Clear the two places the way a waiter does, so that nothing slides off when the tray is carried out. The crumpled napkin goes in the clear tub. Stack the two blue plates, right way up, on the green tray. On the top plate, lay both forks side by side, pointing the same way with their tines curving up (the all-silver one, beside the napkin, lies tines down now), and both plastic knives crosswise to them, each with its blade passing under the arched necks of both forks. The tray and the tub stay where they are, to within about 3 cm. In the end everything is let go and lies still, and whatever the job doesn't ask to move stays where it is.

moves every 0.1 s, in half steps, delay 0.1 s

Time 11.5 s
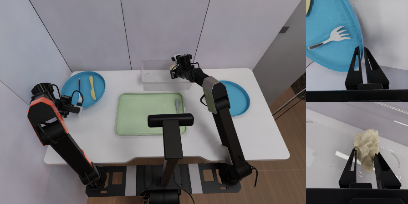C556 R532698441469564571592501540027 L394694372506588547475547415008

R502500501500500500528 L500500500499500502493
R502498501500500500528
R502500501500500500521 L506500496496498505493
R502500501 L511500494493498506493
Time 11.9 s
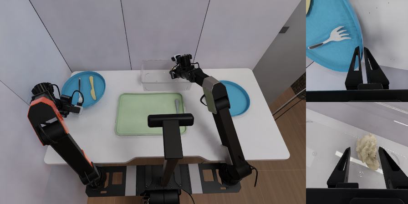C556 R532698441469564571592501540051 L394694372505589546474546415008

R502486494 L538500485492496505493
R504472491 L559502476492494503493
R515438472 L591500465497494503493
R527406459504502501500 L608496458499492502493
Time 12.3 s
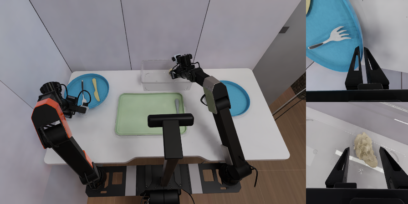C556 R533696439469565570592501540053 L401695369500591542477541412008

R552390439506506502500 L623490455502494501493
R570390426504510501500 L623490454504494501493
R597408417498514499500 L624492456504496501493
R611418419496516500500 L626494457504496501493
